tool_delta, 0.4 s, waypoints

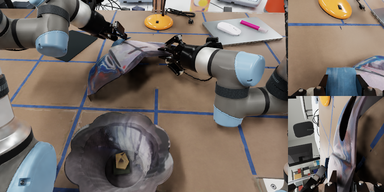R 60 394 572, -61 34 71, 13 93 -34, 22. L -94 399 679, 58 69 44, 81 -42 -41, 44. Camera 481, -1 73 68, 100 1 0

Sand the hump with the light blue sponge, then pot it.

R501503500499500500479 L501491504496497495460
